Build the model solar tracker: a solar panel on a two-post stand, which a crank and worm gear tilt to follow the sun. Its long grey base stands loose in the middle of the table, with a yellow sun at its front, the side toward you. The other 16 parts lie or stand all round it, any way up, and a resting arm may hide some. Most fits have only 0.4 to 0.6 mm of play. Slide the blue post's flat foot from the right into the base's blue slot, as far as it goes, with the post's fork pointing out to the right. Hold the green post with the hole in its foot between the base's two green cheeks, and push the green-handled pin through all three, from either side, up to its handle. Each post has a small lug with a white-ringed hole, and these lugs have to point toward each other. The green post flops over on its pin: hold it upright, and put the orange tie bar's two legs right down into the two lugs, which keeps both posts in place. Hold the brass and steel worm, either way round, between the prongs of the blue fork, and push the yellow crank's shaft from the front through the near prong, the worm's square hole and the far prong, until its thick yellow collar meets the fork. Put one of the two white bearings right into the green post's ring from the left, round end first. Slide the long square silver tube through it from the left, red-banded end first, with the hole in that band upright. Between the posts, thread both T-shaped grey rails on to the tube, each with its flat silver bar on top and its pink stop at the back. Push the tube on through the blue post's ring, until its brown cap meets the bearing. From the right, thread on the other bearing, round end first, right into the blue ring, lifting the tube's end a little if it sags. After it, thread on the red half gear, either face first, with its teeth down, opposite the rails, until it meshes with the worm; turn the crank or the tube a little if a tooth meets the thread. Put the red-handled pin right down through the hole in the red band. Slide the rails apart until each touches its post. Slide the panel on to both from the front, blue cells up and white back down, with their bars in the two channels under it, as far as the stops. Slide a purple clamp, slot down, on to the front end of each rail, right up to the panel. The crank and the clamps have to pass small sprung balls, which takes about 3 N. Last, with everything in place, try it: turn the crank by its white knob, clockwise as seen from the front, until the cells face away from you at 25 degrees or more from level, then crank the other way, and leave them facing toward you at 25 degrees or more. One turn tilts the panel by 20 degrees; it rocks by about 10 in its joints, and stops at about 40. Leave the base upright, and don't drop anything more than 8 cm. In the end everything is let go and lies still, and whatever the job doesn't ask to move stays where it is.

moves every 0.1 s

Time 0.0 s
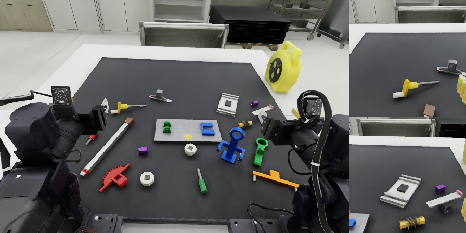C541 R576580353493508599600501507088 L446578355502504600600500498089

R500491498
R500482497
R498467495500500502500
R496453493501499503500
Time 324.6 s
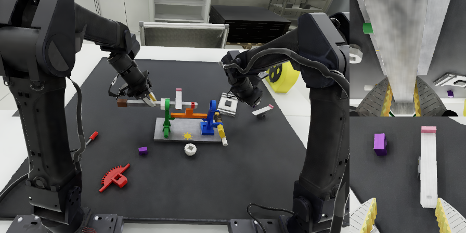C541 R584608402558571539551505414046 L488599380553585499501500600016

R520520487495504496500
R519520486495504496500
R519519486495504496500
R519520486494504496500
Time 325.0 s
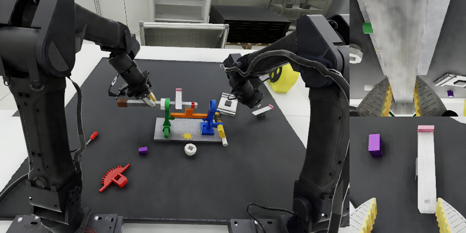C541 R586611402559571539550505414046 L488599380553585499501500600016

R517517486494504496500
R515515486495503496500
R514512487495503496500
R514511487495503496500
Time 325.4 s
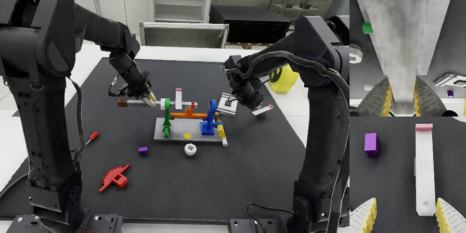C541 R586612402559571538549505413046 L488599380553585499501500600016

R514511487495503496500
R513511487495503496500
R511510488496502496500
R507506492497501497500
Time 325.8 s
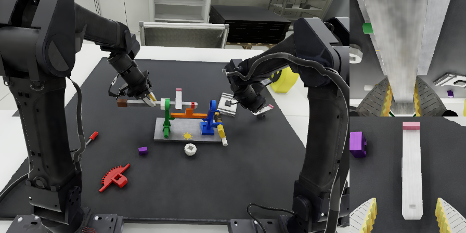C541 R589615400562571534548501412046 L488599380553585499501500600016

R504502496
hold
hold
hold
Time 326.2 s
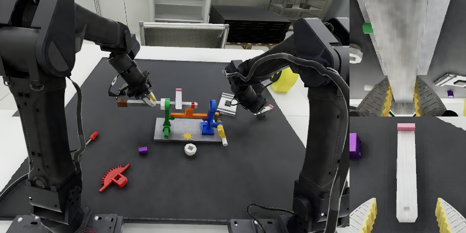C541 R590615399563570533547500412046 L488599380553585499501500600016

hold
R505506503
R509511505
R510513505
R508513503
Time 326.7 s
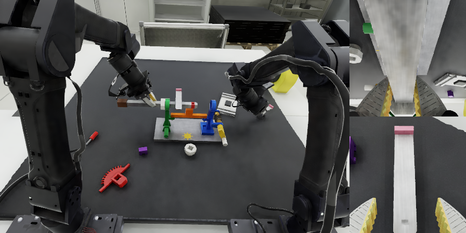C541 R593618400564570533546499411046 L488599380553585499501500600016

R506510504
R505508504
R504508504
R502508504
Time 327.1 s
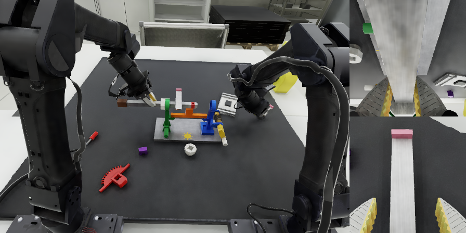C541 R596620401564569533546499411046 L488599380553585499501500600016

R502508504
R502508505
R501506504
R498505503500499503500
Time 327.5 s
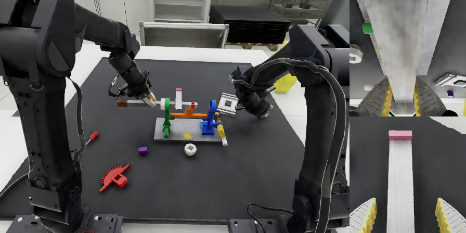C541 R597622402565569532546498411046 L488599380553585499501500600016

R496503503500499503500
R496502503501499503500
R496502503501499503500
R496501503501499503500
R497501503
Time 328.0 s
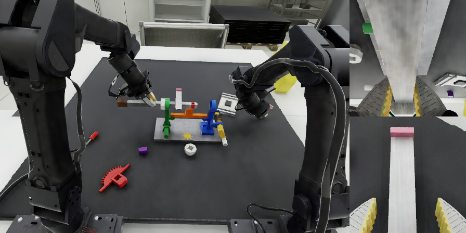C541 R597622402564570532547498412046 L488599380553585499501500600016

R498500502
R499500502
hold
hold
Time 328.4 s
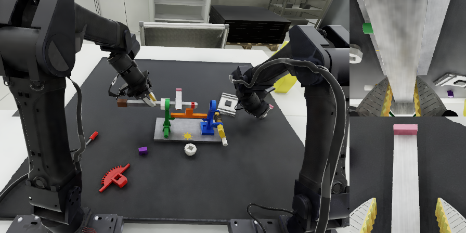C541 R596623402562571533547500412046 L488599380553585499501500600016

R500499501500500500460
R500499501500500500460
R500499501500500500477
R500499501500500500481
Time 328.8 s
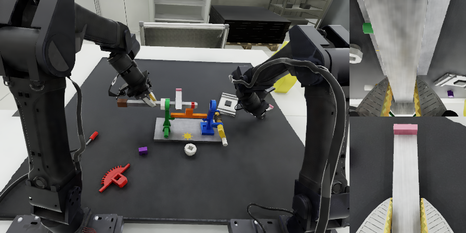C541 R596623402562571533547500412019 L488599380553585499501500600016

R500499501500500500481
R500499501500500500481
R500493500
R500487500
R500476500
R500465502
R500466505503500500490
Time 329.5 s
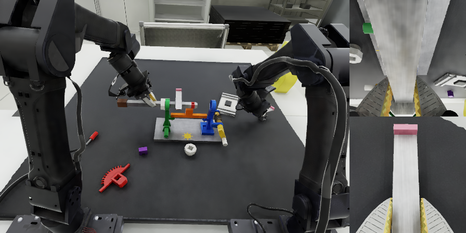C541 R597622400562573529547494412019 L488599380553585499501500600016

R499468510507500500490
R499472510507500500490
R500476507506500500490
R500477507506500500490
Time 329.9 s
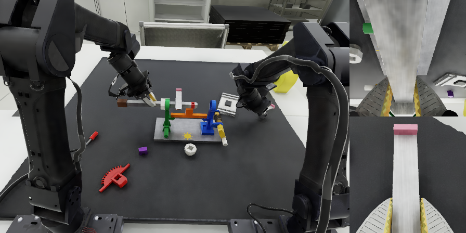C541 R597620400562573530547495412019 L488599380553585499501500600016

R500477507506500500490
R500480506505500499490
R500487504
R501495501
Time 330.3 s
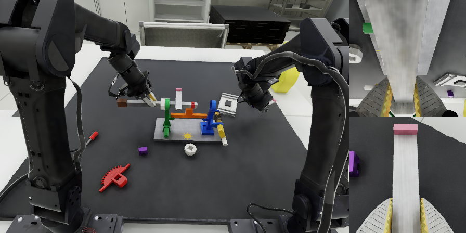C541 R596614402562571533548500412019 L488599380553585499501500600016

hold
hold
R491490501500497500490
R482481502500493501490
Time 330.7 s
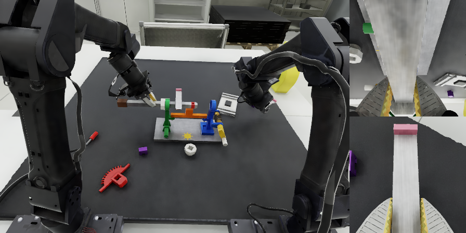C541 R596614401562571532548498412019 L488599380553585499501500600016

R466469503501487501490
R450463504501482502490
R439464501501478502490
R437468498500476503490
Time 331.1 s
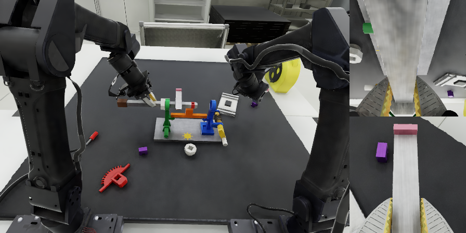C541 R583601402556570544562500422019 L488599380553585499501500600016

R443475493499478502490
R449482489498479502490
R455488488497481501490
R457493484496481501490
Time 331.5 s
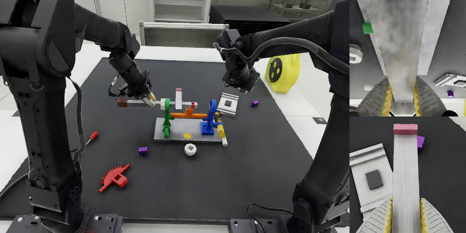C541 R570591401546569555575502434019 L488599380553585499501500600016

R457496481495481500490
R459499480495481500490
R459501477495481500490
R459502474495480500490
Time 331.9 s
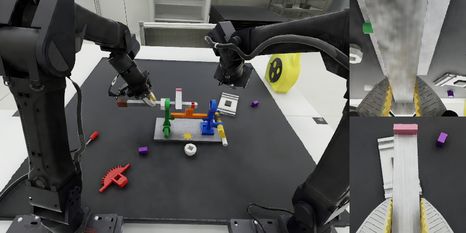C541 R556584396535569564587503450019 L488599380553585499501500600016

R463504475495482500490
R463505474495481499490
R462506472495480499490
R467509475495482499490
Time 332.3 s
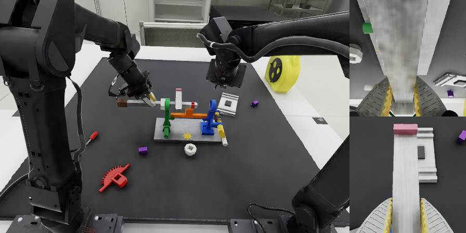C541 R547580390525568569593502464019 L488599380553585499501500600016

R467510474496482499490
R468512473496482499490
R472514477496485499490
R475515480497486500490
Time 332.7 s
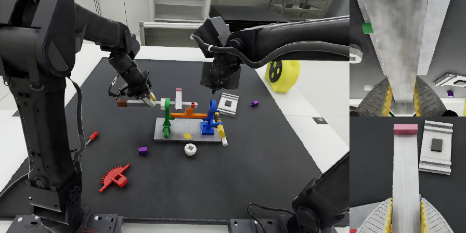C541 R538578383514568572598501480019 L488599380553585499501500600016

R477518481497487500490
R477520480497487499490
R481518483496489499490
R486520486496491499490
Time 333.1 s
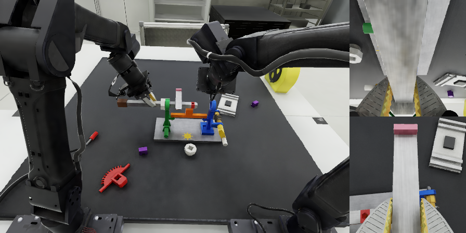C541 R534580379508568573599500489019 L488599380553585499501500600016

R489522488497493500490
R489524489497494500490
R489524488496494500490
R489522489496494500490
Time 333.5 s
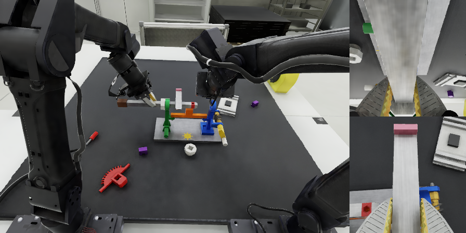C541 R533582378506568574600500492019 L488599380553585499501500600016

R489522489496494500490
R490521489497494500490
R491519490497495500490
R492516491496496500490
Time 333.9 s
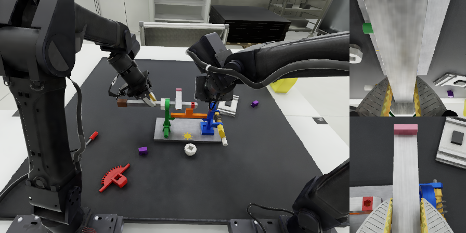C541 R532584377505568574600500494019 L488599380553585499501500600016

R493514492496496501490
R493514493497496501490
R493514493497496501490
R493514493496496500490
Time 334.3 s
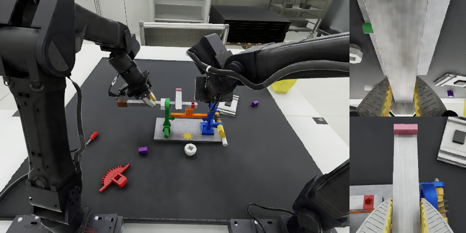C541 R531585376503568573600500495019 L488599380553585499501500600016

R494512493496497500490
R495508496498498500490
R498508497
R500506499
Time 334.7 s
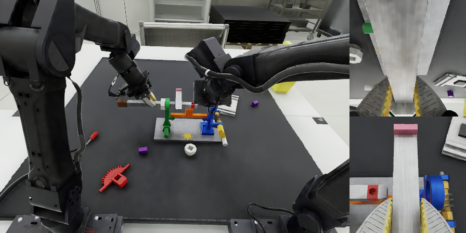C541 R530587375501570572600500498019 L488599380553585499501500600016

R500503500
hold
hold
hold
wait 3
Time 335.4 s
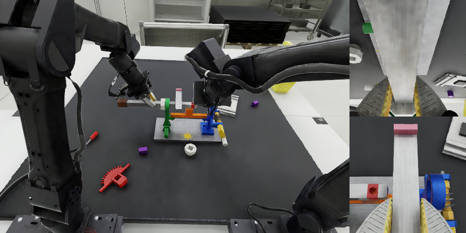C541 R530588375501570572600500498019 L488599380553585499501500600016

hold
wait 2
R501505502
R501509502
R502510501
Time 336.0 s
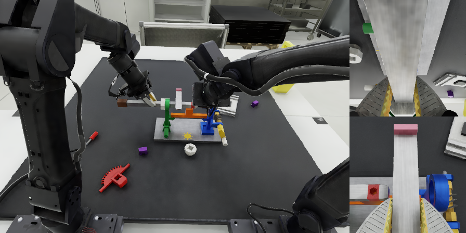C541 R530589375501569572600501498019 L488599380553585499501500600016

R502509501
R501507502
R501508502
R502507501
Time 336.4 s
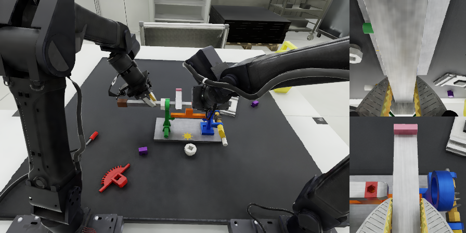C541 R529592375501570572600501498019 L488599380553585499501500600016

R500506500
R499505500499500501490
R498504500
R499502500
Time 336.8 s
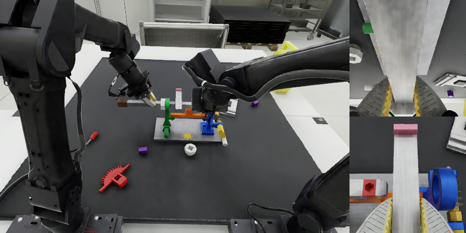C541 R529594375501570572600500498019 L488599380553585499501500600016

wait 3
R498500499
R497500499
R496500500
R495500500
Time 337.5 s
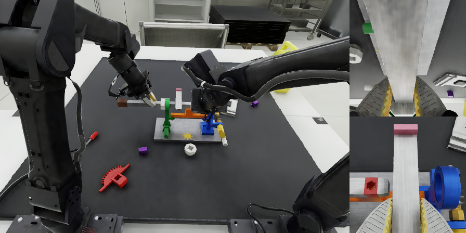C541 R529594375501570571600501498019 L488599380553585499501500600016

R495499500
R494496501
R493495502
R492494502
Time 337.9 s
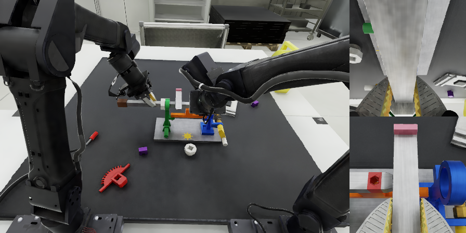C541 R528596374501571570600500498019 L488599380553585499501500600016

R492493503
R491491504
R490489504502500502490
R489488504502500502490
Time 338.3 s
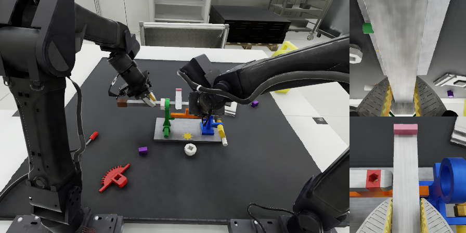C541 R528597374502571570600499497019 L488599380553585499501500600016

R489488504502499503490
R489488504502499503490
R489488504502499503490
R489488504502499503490
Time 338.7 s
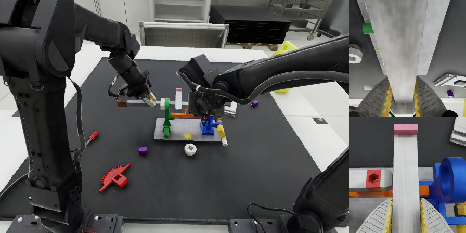C541 R528597374503571570600499497019 L488599380553585499501500600016

R489488504502499503490
R489488504502498503490
R490488503502498503490
R491489503502498503490
